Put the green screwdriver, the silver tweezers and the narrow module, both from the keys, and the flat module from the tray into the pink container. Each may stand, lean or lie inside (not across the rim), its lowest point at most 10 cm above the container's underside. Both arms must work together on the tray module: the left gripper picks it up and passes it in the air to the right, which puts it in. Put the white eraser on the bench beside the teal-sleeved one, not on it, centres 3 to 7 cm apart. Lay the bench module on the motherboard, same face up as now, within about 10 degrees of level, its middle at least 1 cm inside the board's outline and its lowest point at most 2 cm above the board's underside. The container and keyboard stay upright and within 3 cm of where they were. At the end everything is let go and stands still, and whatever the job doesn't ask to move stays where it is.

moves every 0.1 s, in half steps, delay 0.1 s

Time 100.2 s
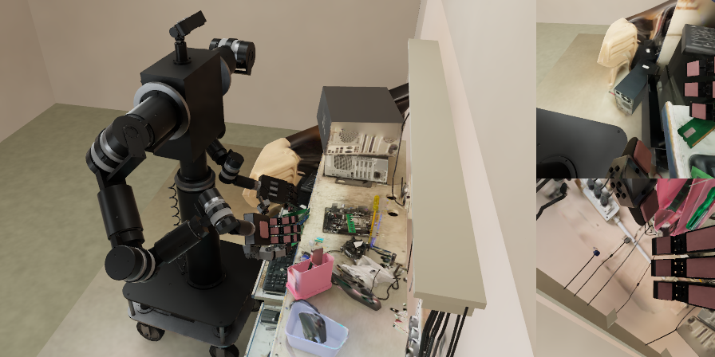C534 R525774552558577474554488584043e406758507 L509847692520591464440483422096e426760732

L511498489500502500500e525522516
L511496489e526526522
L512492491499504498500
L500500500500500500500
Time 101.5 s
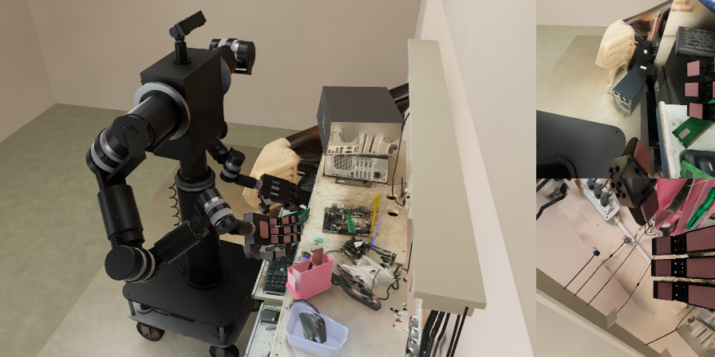C534 R525774552558577474554488584043e406758507 L511844690520591464437484424097e429762735

L535504496500524478500e539548564
L552520497500530472500
L535524502502518482500
L518524502502508493500
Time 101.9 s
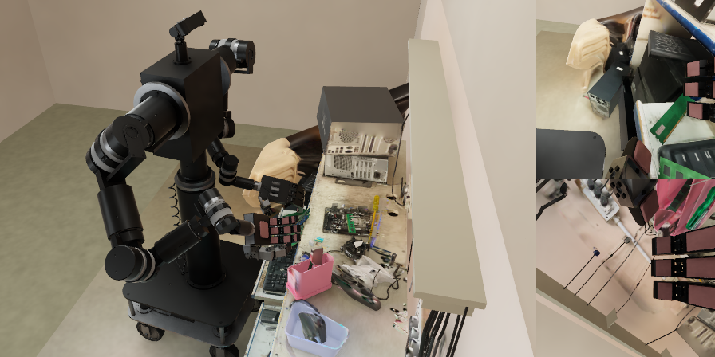C534 R525774552558577474554488584043e406758507 L518846689528587459424494436097e434770745

L510520503
L504514505e522510509
L499508509e515512518
L500502513500504500500
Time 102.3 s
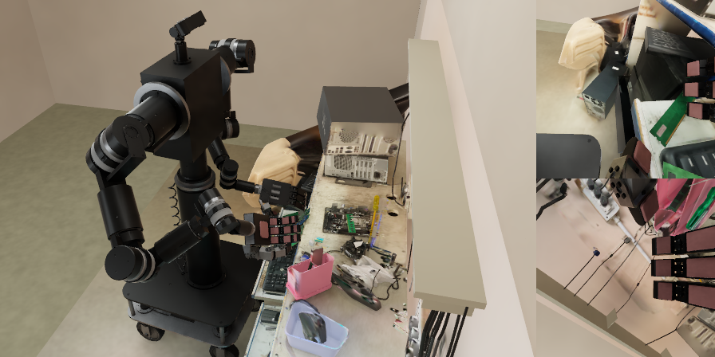C534 R525774552558577474554488584043e406758507 L520850689529586459422496437096e438772748

L496500517
L493502522501504502500
L493502522501506502500
L492500524501504502500
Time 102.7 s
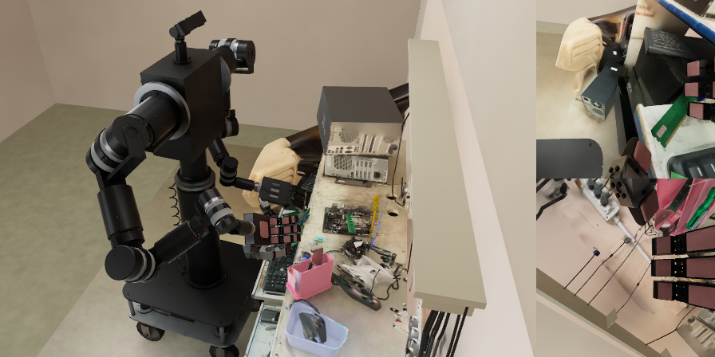C534 R525774552558577474554488584043e406758507 L519850693527587458420496440097e437773754

L491500522501506502500
L491500522500506500500e501508542
L494500519e506508532
L498500511500504500500
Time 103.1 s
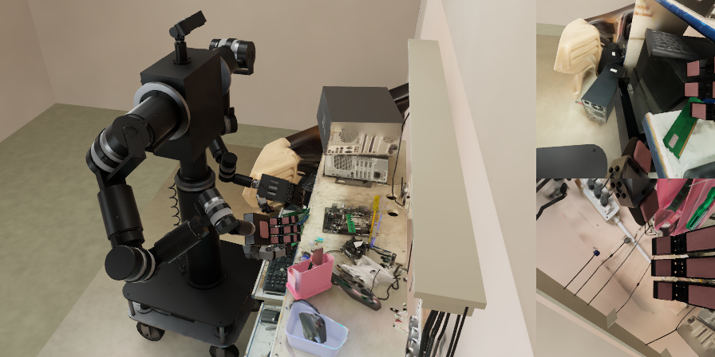C534 R525774552558577474554488584043e406758507 L517850698525587457418495443097e435774761

L498500505
hold
hold
hold
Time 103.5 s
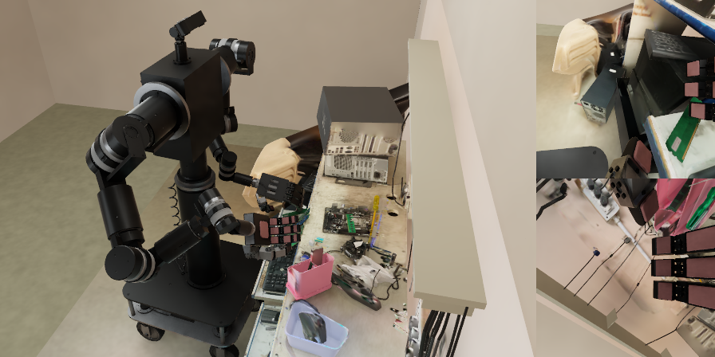C534 R525774552558577474554488584043e406758507 L517850699524587457417495445097e435774763

L501500497
L500498496
L499496492500496500500
L498496490
L499498485500496500500
L499500485500494500500
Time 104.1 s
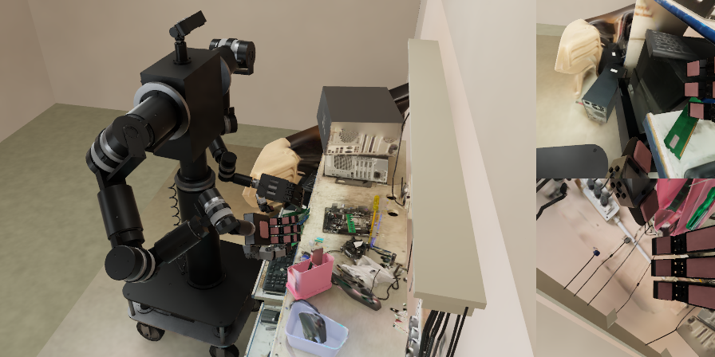C534 R525774552558577474554488584043e406758507 L517849697525587457418495443097e435774761

L500498483500494500500
L500498483500494500500
L498498484500494500500
L499498485500494500500e518502478
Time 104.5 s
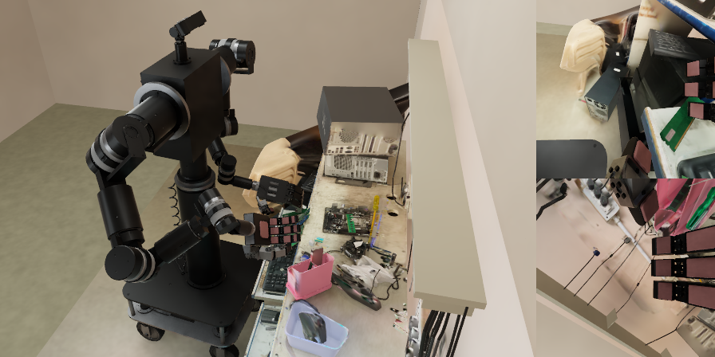C534 R525774552558577474554488584043e406758507 L516849694527587459421495439097e437773755

L500500487e520504486
L502500489500498500500
L502498493
L501498497
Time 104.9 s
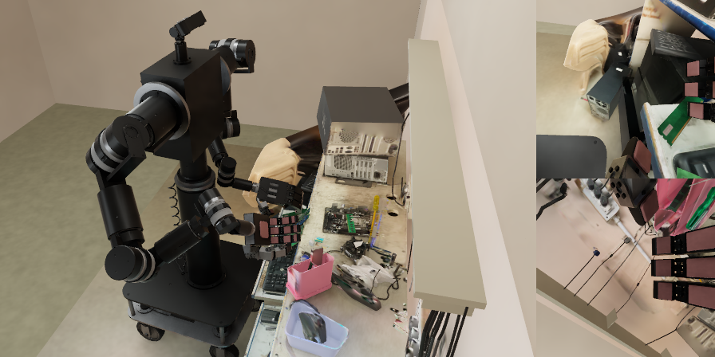C534 R525774552558577474554488584043e406758507 L516849692528587460423495437096e439773752

hold
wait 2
L497490499
L494482500
L483478517500498513500
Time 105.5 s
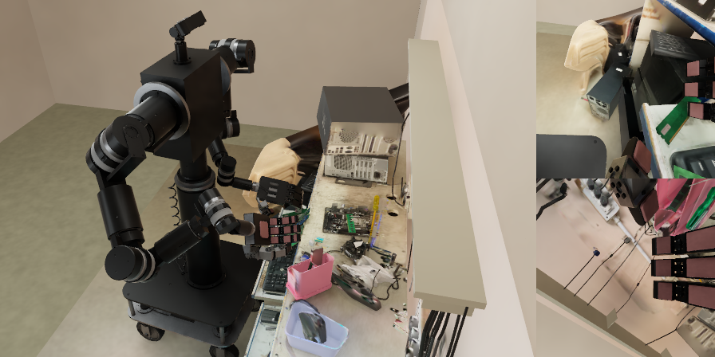C534 R525774552558577474554488584043e406758507 L516847692528587460423495436096e438773752

L473474531501496525500
L476492528498496518500
L484508519499498509500e501504521
L491510510e514508514
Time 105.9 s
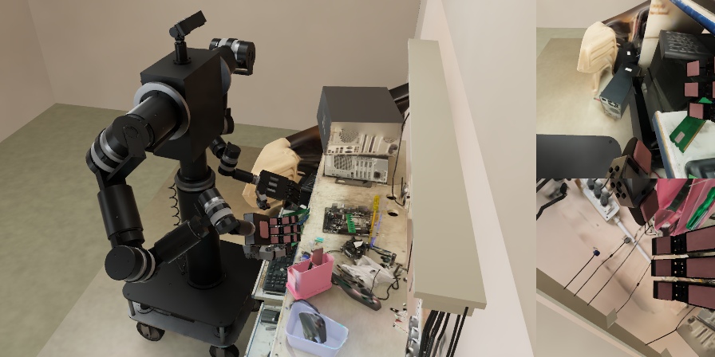C534 R525774552558577474554488584043e406758507 L512844696518590460425486435096e432772756

L500510500
L498506494
L496502491
L497500486
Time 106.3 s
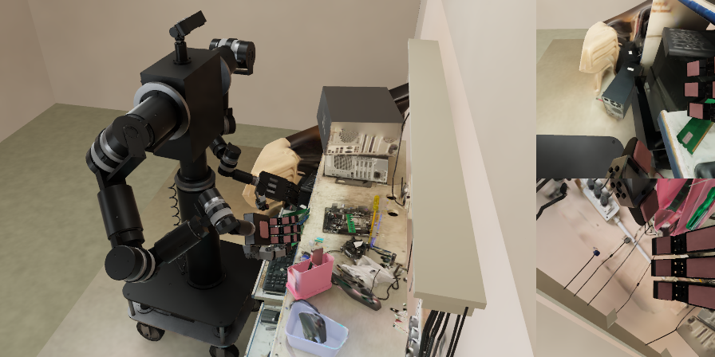C534 R525774552558577474554488584043e406758507 L510846697516591461425485435096e434773757

L496500484
L497498486e515504494
L498496490e515506499
L504486494
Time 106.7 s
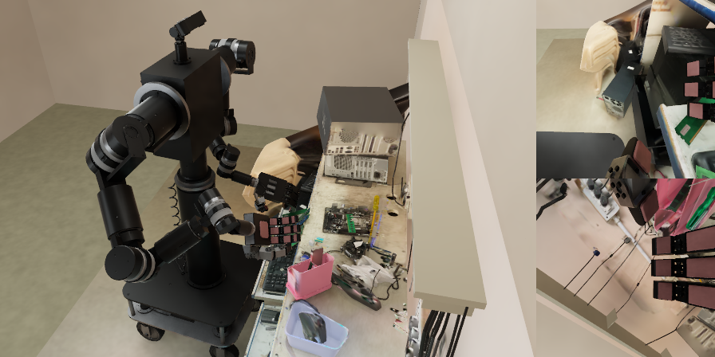C534 R525774552558577474554488584043e406758507 L509846694516591461425485435096e435773755

L506478498499500498500
L530492489498502488500
L553508482499506479500
L551510483501508480500e552514496
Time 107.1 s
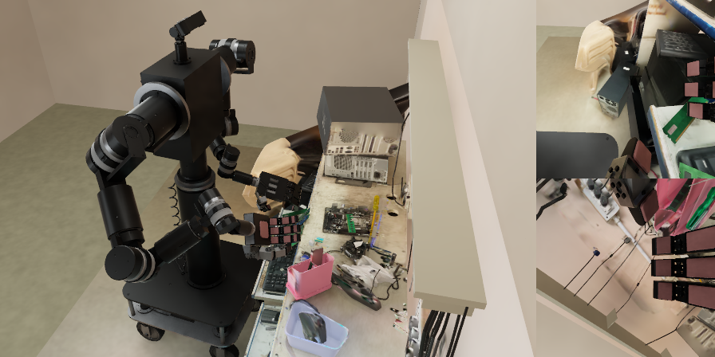C534 R525774552558577474554488584043e406758507 L512844692520589460425488436096e437773755

L544510486500506483500e547512495
L525504493499504492500
L506498498
hold
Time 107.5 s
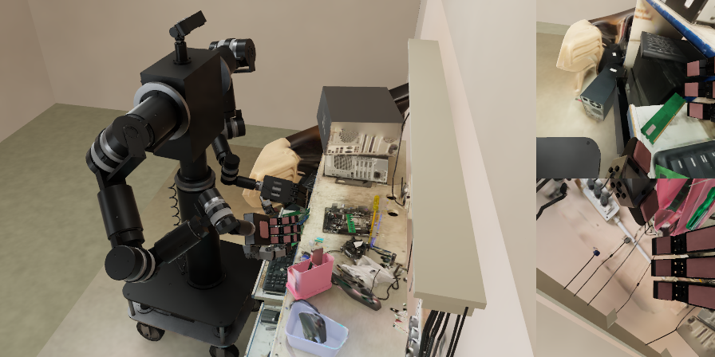C534 R525774552558577474554488584043e406758507 L521845690528586458421496439097e445776754

hold
hold
L487498511501498504500
L474494521502496510500
L462492529500494517500
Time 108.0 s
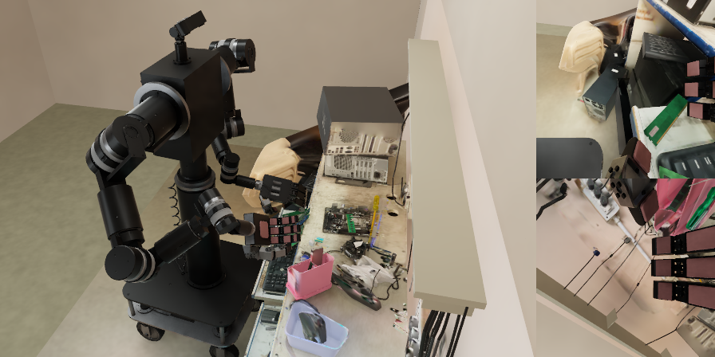C534 R525774552558577474554488584043e406758507 L519845691526587459421495438096e443775755

L452492537500492522500
L465504526499494515500
L480514514500496506500
L492514507
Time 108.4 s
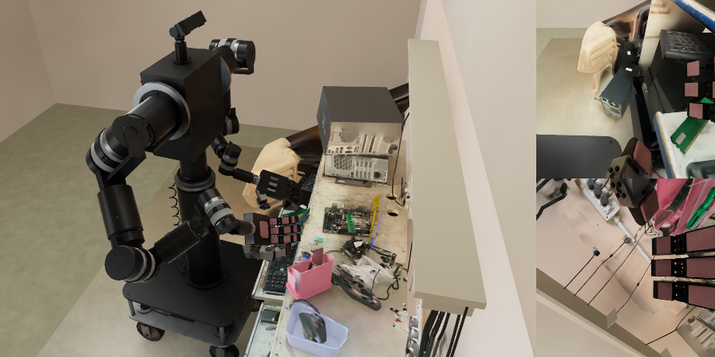C534 R525774552558577474554488584043e406758507 L511845697517590460425486435096e437774759

L499512503e513506506
L499506496e514506503
L500502494
L498500490
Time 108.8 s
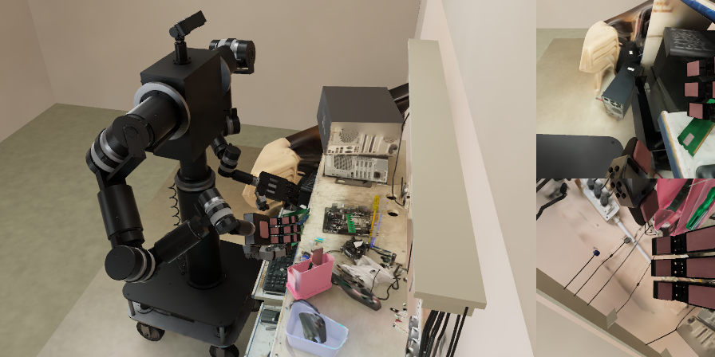C534 R525774552558577474554488584043e406758507 L511847698517590461426486434096e439775759

L495500487
L495500487
L498500488
L498500490
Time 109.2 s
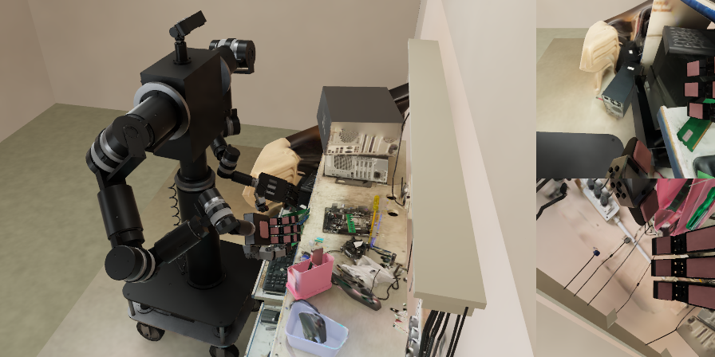C534 R525774552558577474554488584043e406758507 L510847695517590461426486434096e439775757

L498500494
Le510504505
Le510504505
hold
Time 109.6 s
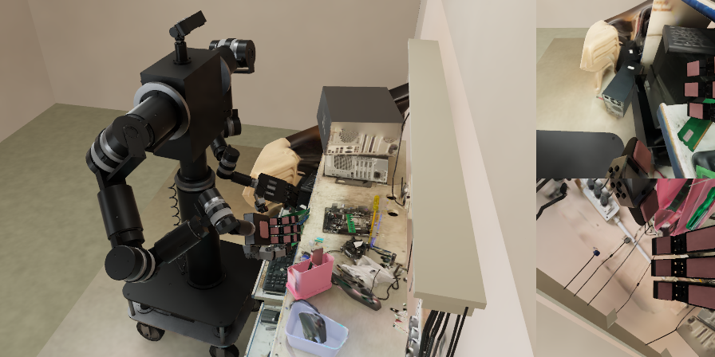C534 R525774552558577474554488584043e406758507 L509847694517590461426486434096e440775756

hold
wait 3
L502492499
L504486499
L519490493499504492500
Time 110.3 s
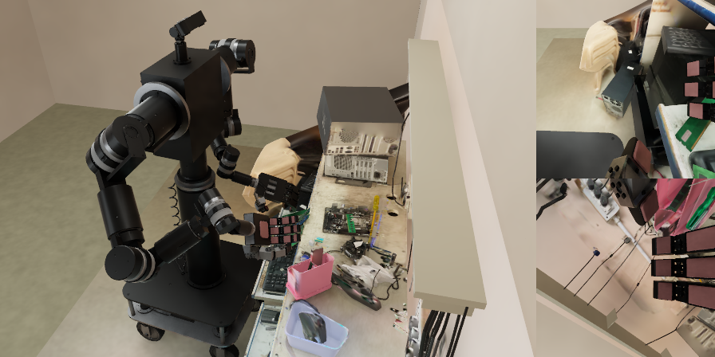C534 R525774552558577474554488584043e406758507 L510846694517590461426486435096e441775756

L535494485499508485500
L542506480500508483500
L545516477500506483500
L534516487500504489500
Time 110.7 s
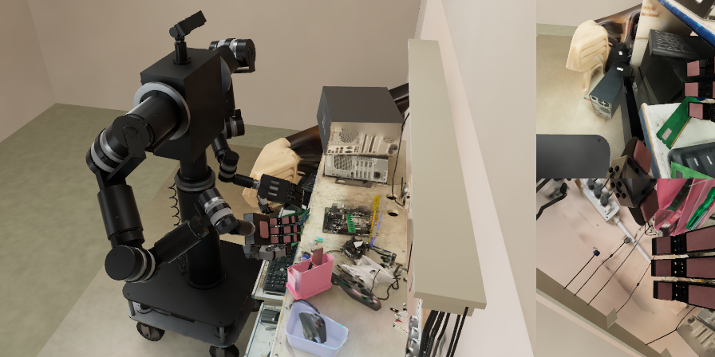C534 R525774552558577474554488584043e406758507 L517846690525588459422493438097e445776755

L522516496500500494500
L513514501
L510508503
L507506506
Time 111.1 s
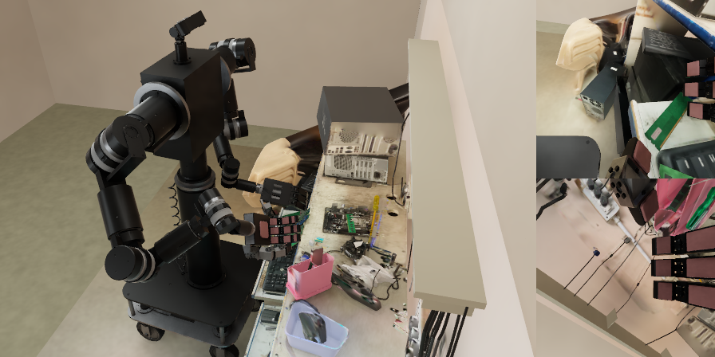C534 R525774552558577474554488584043e406758507 L521849689528587459421496439097e449776753

L503504507
L502502510
L500500513
L500500513
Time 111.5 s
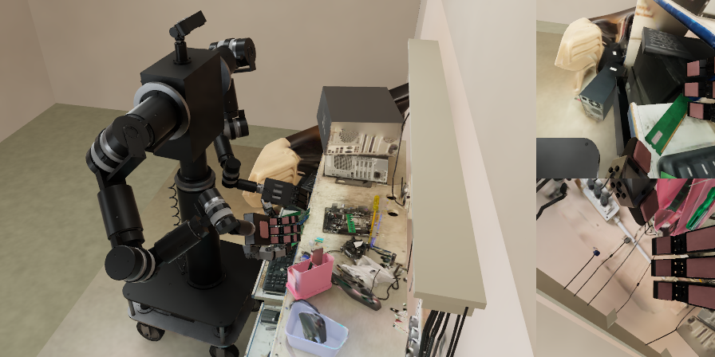C534 R525774552558577474554488584043e406758507 L522850691528586459421497439097e449777754

L500500513
L497500514
L494500513501500502500
L495498510
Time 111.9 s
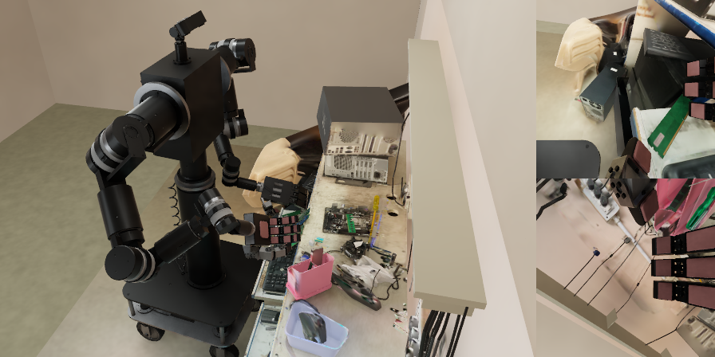C534 R525774552558577474554488584043e406758507 L522850694528587458421496439097e449777757

L496498508501500502500
hold
hold
hold
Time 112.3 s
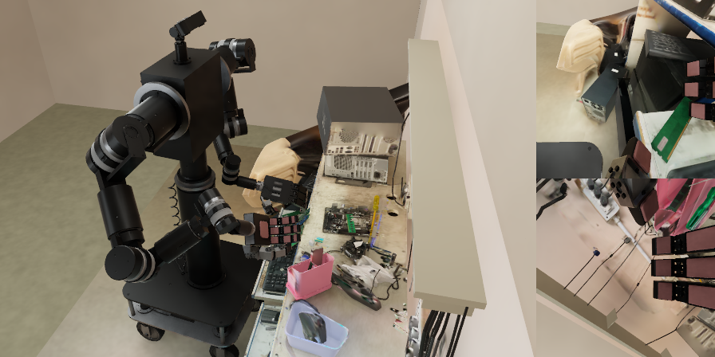C534 R525774552558577474554488584043e406758507 L521849695527587459421496439097e448777759

hold
L502496499
L501492497
L489482500500500506500
L478474504500500511500
L462478512499500513500
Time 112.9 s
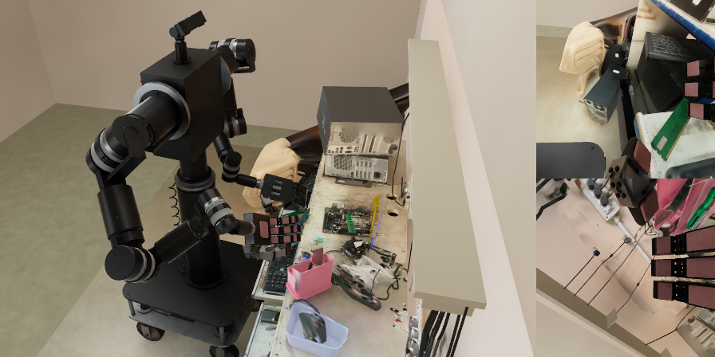C534 R525774552558577474554488584043e406758507 L520846695524588459421494439097e446777760

L449484519500500517500
L457498516500500513500
L467508510501500508500
L481512505
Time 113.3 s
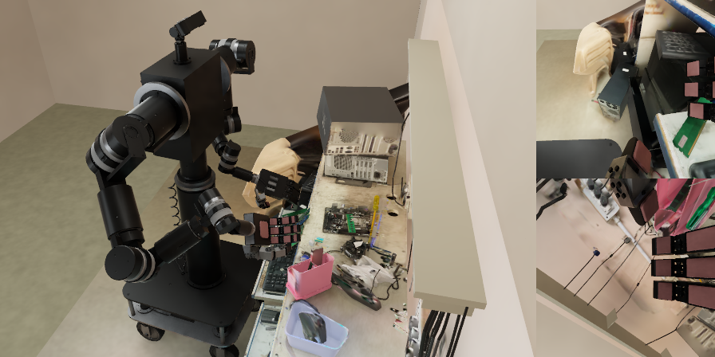C534 R525774552558577474554488584043e406758507 L511844698515590460422486439096e440776764

L491514499
L496510495
L497504493500498500500
L496502491
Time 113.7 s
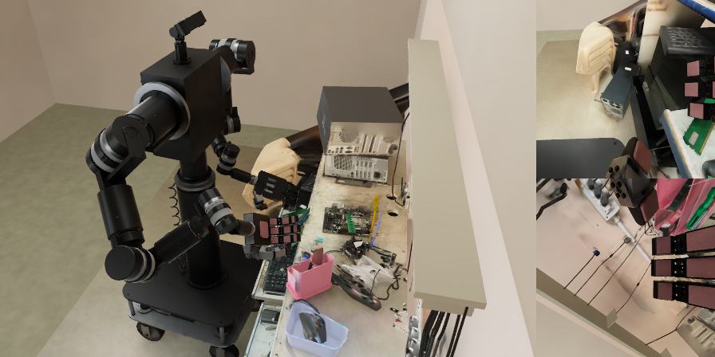C534 R525774552558577474554488584043e406758507 L509847698514591460422485439096e439776764

L496500489500496500500
L498500490
L498500488500498500500
L496498489500496500500
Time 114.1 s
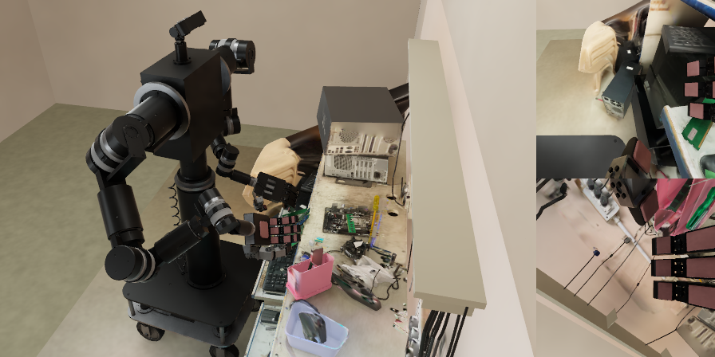C534 R525774552558577474554488584043e406758507 L508847696515591461424485437096e439775760

L498498488
L499500492500498500500
L498500494
L499500496e513504500
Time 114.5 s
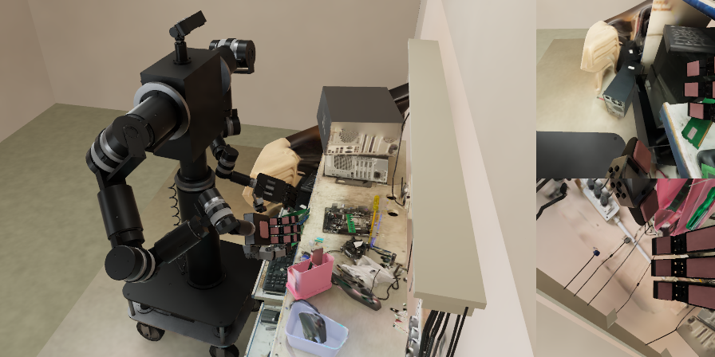C534 R525774552558577474554488584043e406758507 L508847694516591461425485435096e439775757

Le511504502
hold
hold
hold
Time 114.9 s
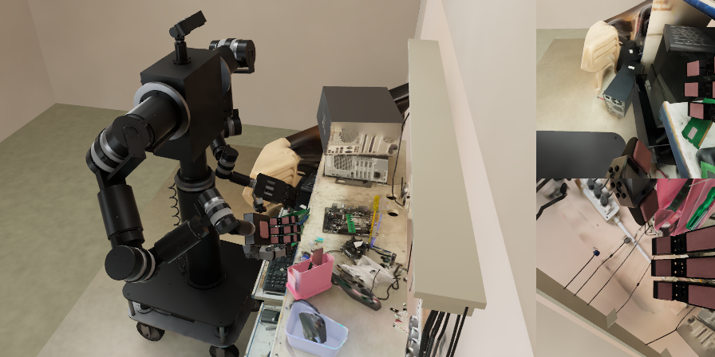C534 R525774552558577474554488584043e406758507 L507847694516591461425485435096e441775757

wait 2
L500494500
L500490500
L501482502496500500500
L501472502492500501500
L504478500477506502500
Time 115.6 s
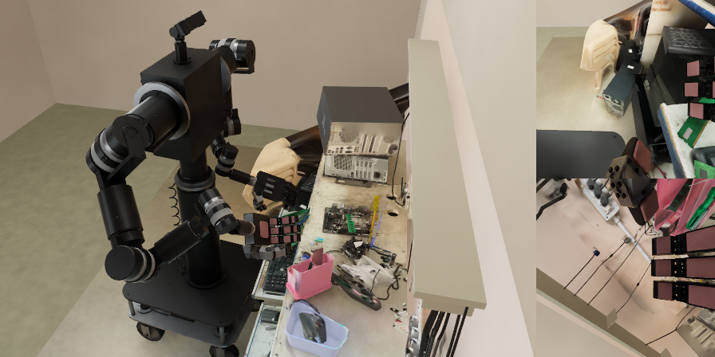C534 R525774552558577474554488584043e406758507 L508843694516590459425484436096e440775761

L509486496463512503500
L513492501456514504500
L515498501450516504500
L514500503454516502500
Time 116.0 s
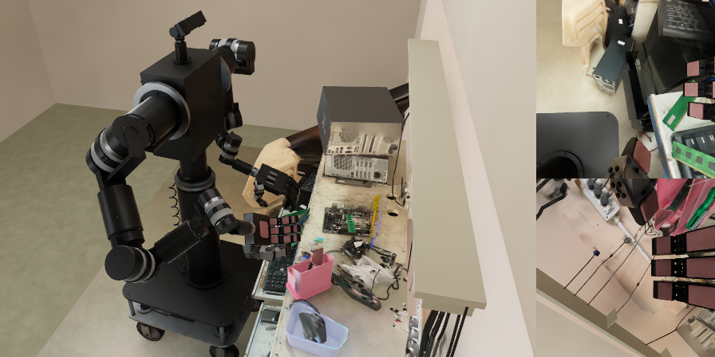C534 R525774552558577474554488584043e406758507 L510840691509572431421463451096e442776779

L515500505458514503500
L512502504465512503500
L512502504470510500500
L510502503472510500500
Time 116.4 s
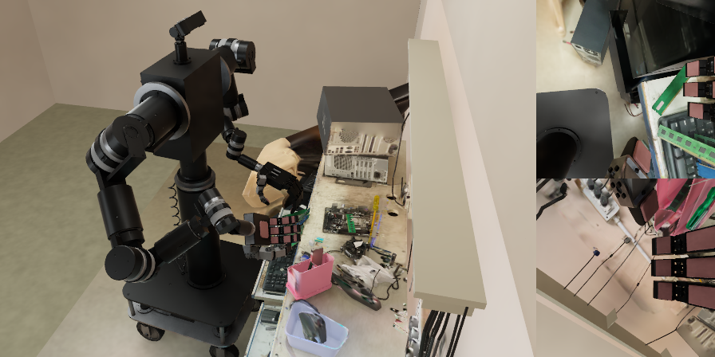C534 R525774552558577474554488584043e406758507 L512840691500549413418450472096e448775797

L510502503475510501500
L509502501477508500500
L509502501478508500500
L509502501480510499500
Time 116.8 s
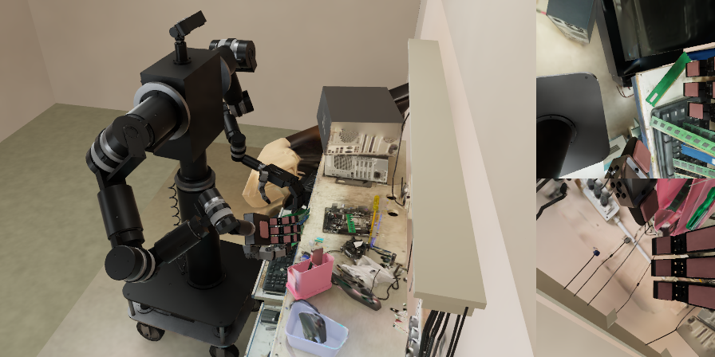C534 R525774552558577474554488584043e406758507 L513840690493525403418444492097e455773805

L509502501478508500500e514498508
L508502499479508501500e506500500
L506504500483506500500
L506502500487504499500
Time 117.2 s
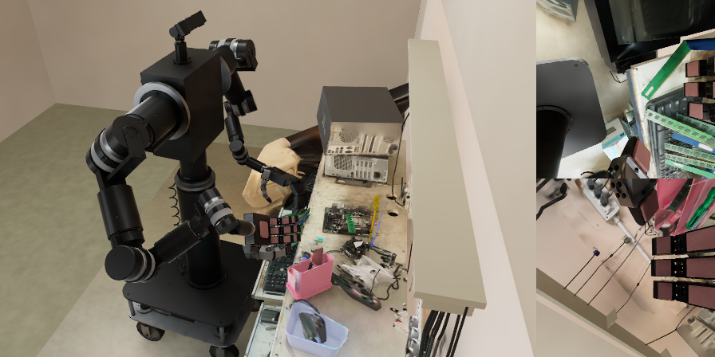C534 R525774552558577474554488584043e406758507 L515839690487507401419442507097e460773807

L502502499491504499500
Le485502495
Le477500496
hold
